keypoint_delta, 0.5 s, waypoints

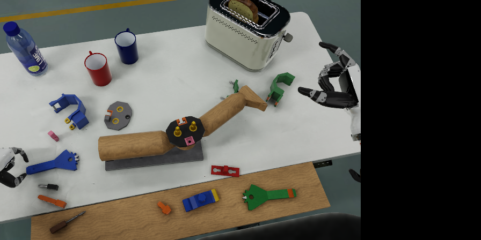R 257 488 370, -86 -45 23, 39 -32 86, 89, tips -59 105 179, -55 208 187, -64 126 142, -82 132 131, -102 138 120. L -445 839 283, 50 86 10, -8 -6 99, 32, tips 20 122 183, 21 191 193, 28 136 142, 50 141 136, 71 145 129. Camera 867, 0 89 46, 100 0 0

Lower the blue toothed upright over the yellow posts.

R500500500498502496502499504t500500500i500500500 L503517500500499506501499493t500500500i500500500m500500500r500500500
